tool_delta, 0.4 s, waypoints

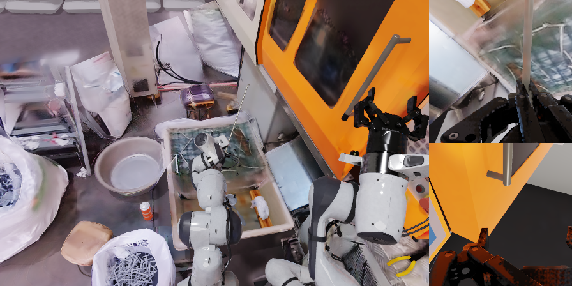R 446 324 484, 26 -43 86, -96 0 29, 87. L 123 1101 915, 40 82 41, -87 20 45, 7. Camera 1748, 4 73 68, 100 -6 0

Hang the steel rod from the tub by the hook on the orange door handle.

R500500500 L455396412511464528493
